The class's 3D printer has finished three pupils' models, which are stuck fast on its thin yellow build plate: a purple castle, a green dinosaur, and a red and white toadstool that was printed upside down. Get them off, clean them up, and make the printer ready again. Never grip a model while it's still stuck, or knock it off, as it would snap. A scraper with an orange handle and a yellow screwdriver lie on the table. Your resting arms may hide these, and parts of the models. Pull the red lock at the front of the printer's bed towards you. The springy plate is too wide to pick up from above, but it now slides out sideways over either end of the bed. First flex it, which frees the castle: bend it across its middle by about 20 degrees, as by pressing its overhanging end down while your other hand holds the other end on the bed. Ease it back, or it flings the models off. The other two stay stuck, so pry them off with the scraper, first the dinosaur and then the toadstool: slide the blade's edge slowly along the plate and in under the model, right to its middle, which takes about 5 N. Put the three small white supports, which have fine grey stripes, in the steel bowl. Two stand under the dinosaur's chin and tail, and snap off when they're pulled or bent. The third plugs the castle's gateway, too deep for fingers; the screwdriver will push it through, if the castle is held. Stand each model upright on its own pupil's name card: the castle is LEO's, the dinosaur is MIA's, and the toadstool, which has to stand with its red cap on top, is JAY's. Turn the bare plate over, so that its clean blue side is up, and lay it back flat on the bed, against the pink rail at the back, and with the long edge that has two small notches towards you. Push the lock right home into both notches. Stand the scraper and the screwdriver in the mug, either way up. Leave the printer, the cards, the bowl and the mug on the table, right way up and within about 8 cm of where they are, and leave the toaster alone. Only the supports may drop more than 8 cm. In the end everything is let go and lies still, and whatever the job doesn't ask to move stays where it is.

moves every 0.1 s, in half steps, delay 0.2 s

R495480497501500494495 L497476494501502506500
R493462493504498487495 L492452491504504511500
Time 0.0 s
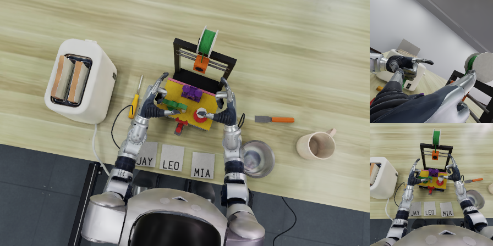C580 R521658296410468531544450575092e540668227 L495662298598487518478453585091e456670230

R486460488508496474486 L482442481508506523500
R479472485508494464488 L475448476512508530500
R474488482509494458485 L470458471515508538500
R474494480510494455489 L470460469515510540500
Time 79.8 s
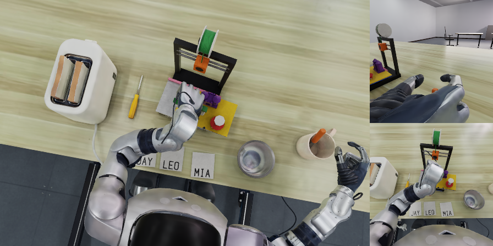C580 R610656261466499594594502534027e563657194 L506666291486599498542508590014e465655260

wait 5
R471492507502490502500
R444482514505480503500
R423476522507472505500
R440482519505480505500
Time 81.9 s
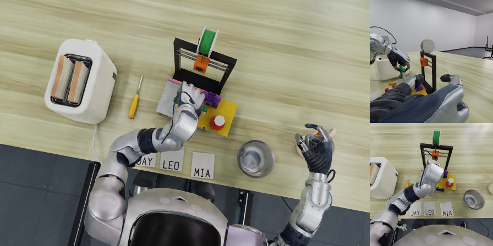C580 R574644271430487570570503571027e561657192 L506665291487599498542507590014e465655260

R440486517503480506500
R432484518503478506500
R418478521505472507500
R440486515503478506500
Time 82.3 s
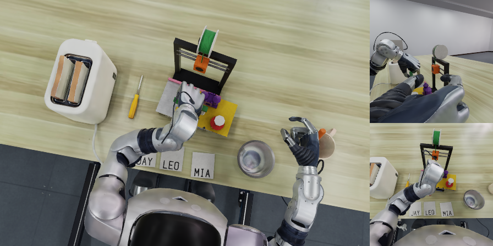C580 R563640274421483559560503580027e562658194 L506665291487599498542507590014e465655260

R440486515503478506500
R432484518503476506500
R422480520505474507500
R440488515501480506500
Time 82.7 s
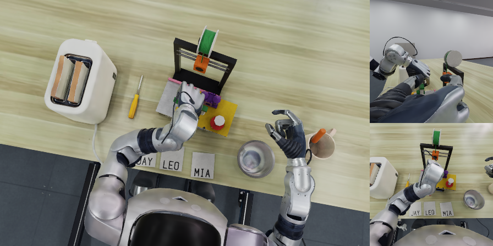C580 R552637277414479547548501588027e563658199 L506665291487599498542507590014e465655260

R448492514501482504500
R453492512501484504500
R455490512503484504500
R461492509501488504500
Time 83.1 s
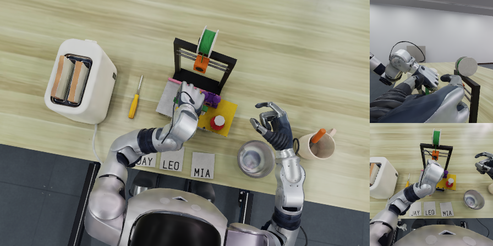C580 R543634279410477537538500592027e564659204 L506665291487599498542507590014e465655260

R467494508501490504500
R472496505501490504500
R475496507501492504500
R477494506501492504500
